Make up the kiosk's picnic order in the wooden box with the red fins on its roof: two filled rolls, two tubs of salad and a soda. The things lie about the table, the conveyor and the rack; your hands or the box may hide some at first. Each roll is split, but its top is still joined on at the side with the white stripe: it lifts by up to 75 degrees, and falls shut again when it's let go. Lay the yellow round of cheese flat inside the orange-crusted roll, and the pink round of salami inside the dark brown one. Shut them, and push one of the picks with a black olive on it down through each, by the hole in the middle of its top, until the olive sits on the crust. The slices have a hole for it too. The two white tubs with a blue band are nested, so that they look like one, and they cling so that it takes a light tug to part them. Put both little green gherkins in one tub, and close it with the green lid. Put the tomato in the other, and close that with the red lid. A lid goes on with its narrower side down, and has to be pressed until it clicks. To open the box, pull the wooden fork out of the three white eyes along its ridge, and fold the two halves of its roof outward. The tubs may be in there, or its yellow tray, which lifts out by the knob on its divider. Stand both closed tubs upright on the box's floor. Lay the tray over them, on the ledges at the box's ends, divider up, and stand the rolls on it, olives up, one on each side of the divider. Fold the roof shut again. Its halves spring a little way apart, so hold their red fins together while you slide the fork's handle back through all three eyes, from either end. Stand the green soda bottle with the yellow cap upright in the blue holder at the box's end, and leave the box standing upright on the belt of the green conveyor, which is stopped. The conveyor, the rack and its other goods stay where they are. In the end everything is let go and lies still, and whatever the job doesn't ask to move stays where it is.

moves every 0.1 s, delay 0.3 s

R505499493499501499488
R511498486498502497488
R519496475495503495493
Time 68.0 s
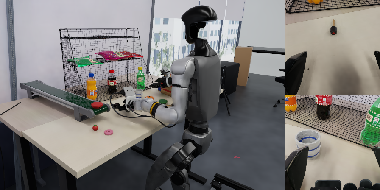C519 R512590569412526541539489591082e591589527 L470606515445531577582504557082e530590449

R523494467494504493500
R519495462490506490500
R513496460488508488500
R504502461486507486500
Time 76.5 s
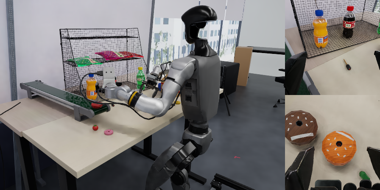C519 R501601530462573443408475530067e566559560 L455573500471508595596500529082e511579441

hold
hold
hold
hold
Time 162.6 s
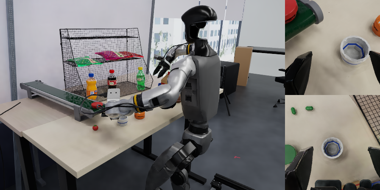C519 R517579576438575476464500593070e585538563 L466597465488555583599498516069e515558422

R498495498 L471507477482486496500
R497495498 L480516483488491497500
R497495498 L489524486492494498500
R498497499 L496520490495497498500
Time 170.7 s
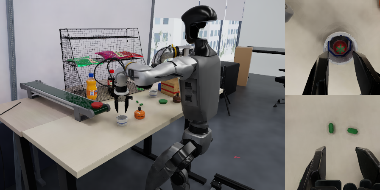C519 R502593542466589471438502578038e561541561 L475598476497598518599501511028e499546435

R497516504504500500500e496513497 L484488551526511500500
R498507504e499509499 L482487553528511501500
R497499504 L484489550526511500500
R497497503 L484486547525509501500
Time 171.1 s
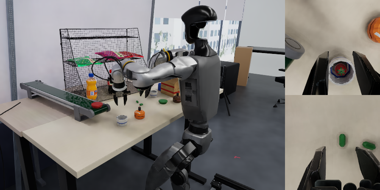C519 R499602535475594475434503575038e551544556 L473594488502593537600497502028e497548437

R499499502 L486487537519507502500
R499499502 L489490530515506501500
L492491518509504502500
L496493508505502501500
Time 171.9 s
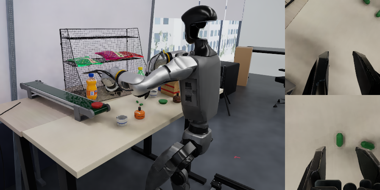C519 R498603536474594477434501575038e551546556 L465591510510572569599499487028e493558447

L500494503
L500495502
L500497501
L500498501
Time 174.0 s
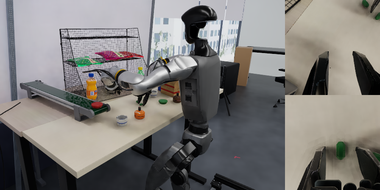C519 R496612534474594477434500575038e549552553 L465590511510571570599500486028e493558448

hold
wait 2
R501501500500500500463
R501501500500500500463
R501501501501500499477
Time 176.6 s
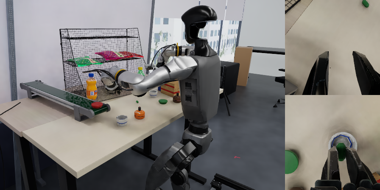C519 R514595570468595495486501599010e569542564 L465590511510571570599500486028e493558448

R495502502501499504491
R496496501500500503491
R497495502
R496496501
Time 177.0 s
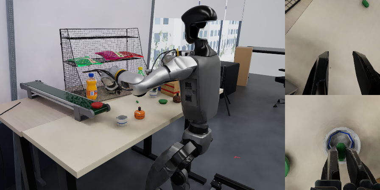C519 R515602572468595495489501599010e570547564 L465590511510571570599500486028e493558448

R497496501
R497496500
R497497500
R499498501
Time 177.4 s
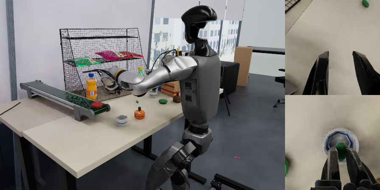C519 R515602572467594496489501599010e570547564 L465590511510571570599500486028e493558448

hold
hold
hold
hold
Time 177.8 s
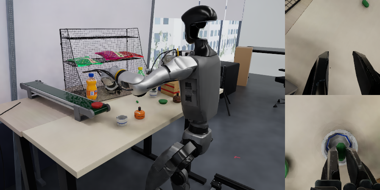C519 R514601572466594496489501599010e570547564 L465590511510571570599500486028e493558448

hold
R498507500
R496514501
R497518501
R501519503
R502512502
R502507501
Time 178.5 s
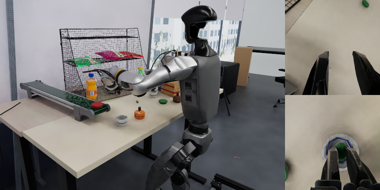C519 R513603572465593495489501599010e569548563 L465590511510571570599500486028e493558448

R502504501
R502504501
R503504501
R502504500
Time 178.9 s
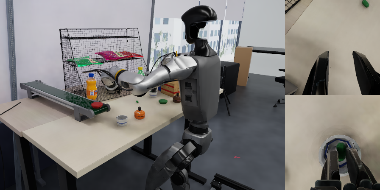C519 R512606573464593495489501599010e569549563 L465590511510571570599500486028e493558448

R502503499
R501502500
hold
hold
hold
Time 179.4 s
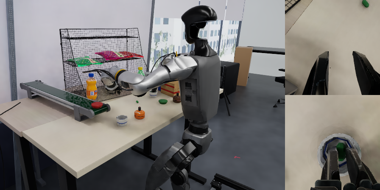C519 R513607573465594495489501599010e569550563 L465590511510571570599500486028e493558448

R501500500501499500514
R501500500500499500507
hold
hold
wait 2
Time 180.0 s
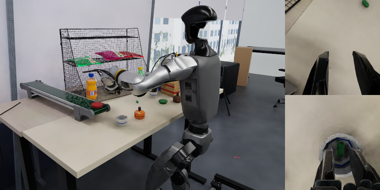C519 R513607573466594496488500599017e569550563 L465590511510571570599500486028e493558448

hold
R499490500
R499480500
R499471498
R497468493
R490476484499497500500
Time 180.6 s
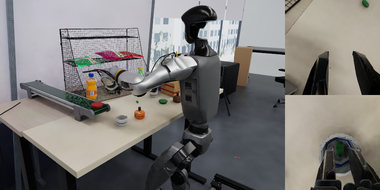C519 R513604574465594497488499599017e569548563 L465590511510571570599500486028e493558448

R484486476498495499500
R474496466499491499500
R468500460499489500500
R466502458499488500500
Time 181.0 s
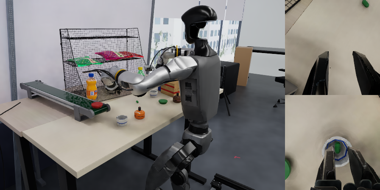C519 R511596571466594497486498599017e567544563 L465590511510571570599500486028e493558448

R467502460500489499500
R471504467501491499500
R476505474501493500500
R485511487501497500500
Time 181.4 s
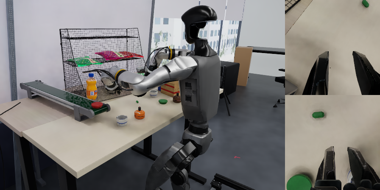C519 R500596556467594489471501596017e557545559 L465590511510571570599500486028e493558448

R491517493
R495513499
R498507499
hold
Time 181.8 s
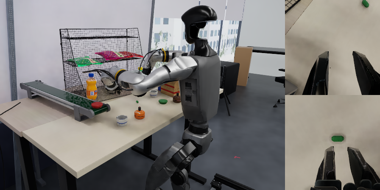C519 R492600546469594486463501593017e548546554 L465590511510571570599500486028e493558448

hold
hold
R499508498500499500521
R499515496500499500521
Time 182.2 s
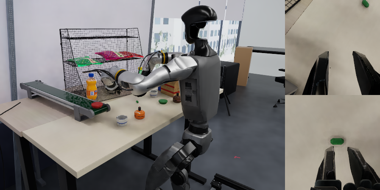C519 R491602547468594487464501593017e548548553 L465590511510571570599500486028e493558448

R497521497501499500511
R496523498
R496519500
R497515502
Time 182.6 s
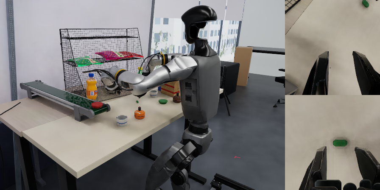C519 R491607545469594486463501593037e547551552 L465590511510571570599500486028e493558448

R497508501
R499504500
hold
hold
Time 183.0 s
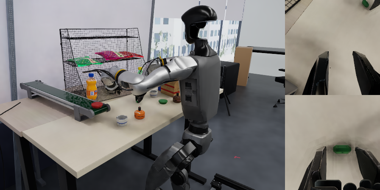C519 R490612545468594487463500593037e546553550 L465590511510571570599500486028e493558448

hold
hold
R500500500500500500464
R500500500500500500464
R500500500500500500478
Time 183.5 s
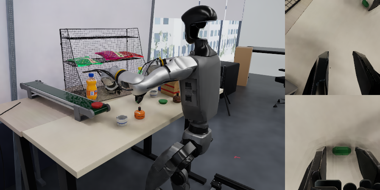C519 R490612545468594487463500593037e546554550 L465590511510571570599500486028e493558448

R500500500500500500479
R500500500500500500479
R500500500500500500479
R500490500
R500480500
R501468500
R501462499498501500490
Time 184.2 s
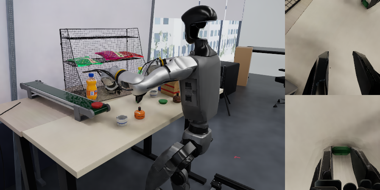C519 R490612545468594488463500593022e546553550 L465590511510571570599500486028e493558448

R509467506498505500490
R516475512498509500490
R527481526498517500490
R533484530497521500490
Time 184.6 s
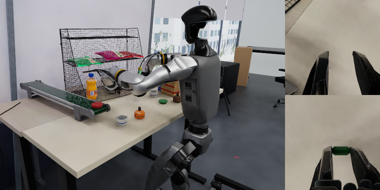C519 R491602548468594490464498593022e548549552 L465590511510571570599500486028e493558448

R537485534498524500490
R535483531498523502490
R531486528498520501490
R524488523498515502490
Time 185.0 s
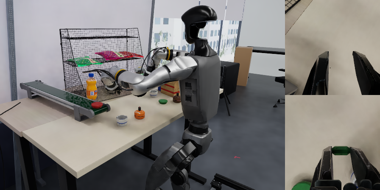C519 R501596559467594498486498599022e556547559 L465590511510571570599500486028e493558448

R515500515498509502490
R511513510498506501490e515500504
R503521503498503501490e509503502
R500525500
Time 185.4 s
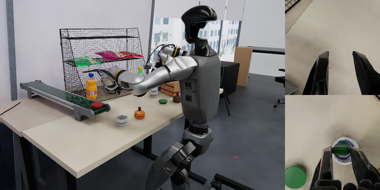C519 R512593571467594505510498599022e565548562 L465590511510571570599500486028e493558448

R497517497
R498507498
hold
hold
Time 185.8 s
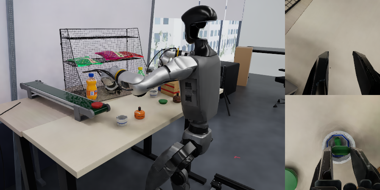C519 R514600573467594505515499599022e569549563 L465590511510571570599500486028e493558448

hold
R500507501
R501515503
R501518503
R500516502
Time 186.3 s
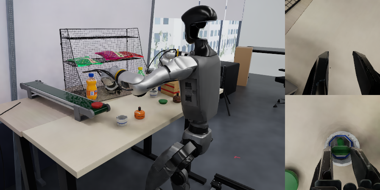C519 R514601572467594505514500599022e569550563 L465590511510571570599500486028e493558448

R499509501
R499503501
R501502500
R502502499
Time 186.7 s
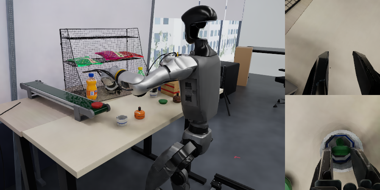C519 R514606573466594505515500599022e569553563 L465590511510571570599500486028e493558448

R502502499
R502502499
R501502499
R501502499
R502502500
R501501500
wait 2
R501497500
R500493500
R499493500
R498494500
R496494501
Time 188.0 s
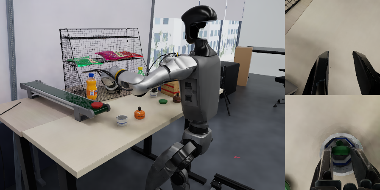C519 R514607573466594505515500599022e569553563 L465590511510571570599500486028e493558448

R496494501
R496494501
R496494501
R496494501
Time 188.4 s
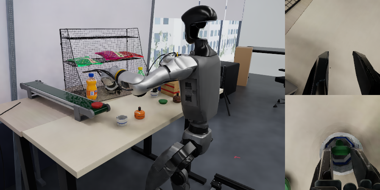C519 R515607573468595505515500599022e569553563 L465590511510571570599500486028e493558448

R497496500
R497498500
R498499500
hold
hold
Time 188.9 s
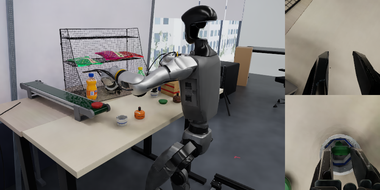C519 R514606573467594505515500599022e569552563 L465590511510571570599500486028e493558448

hold
R500500500501500500514
R500500500501500500505
hold
hold
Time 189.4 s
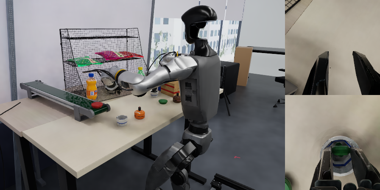C519 R514605573466594505515500599023e569552563 L465590511510571570599500486028e493558448

hold
hold
hold
R501491499
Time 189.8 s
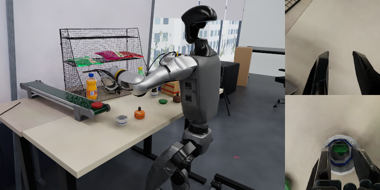C519 R514605573466594506515499599027e569552563 L465590511510571570599500486028e493558448

R501482500
R502469502500503501500
R501460505501505503500
R504464508501511507500
R505471512502516509500
R506477516504522513500
